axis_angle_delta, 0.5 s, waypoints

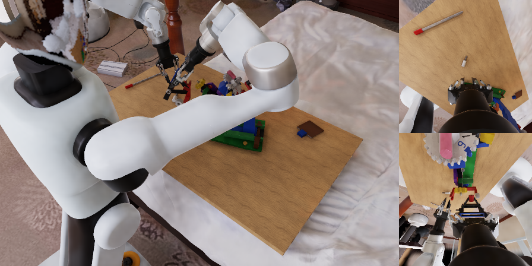R 426 99 341, -29 53 -80, -88 -48 -1, 88. L 528 216 210, 6 -28 -96, 83 -51 20, 30. Camera -198 -616 1003, 52 49 -70, 69 -72 0

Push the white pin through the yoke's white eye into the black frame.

right position: 4.4 -0.8 -2.6; rotation: -0.52 -0.05 0.86 0.9; gripper: 4.7
left position: 0.4 0.8 -0.5; rotation: 0.72 -0.15 -0.68 9.8; gripper: 3.0
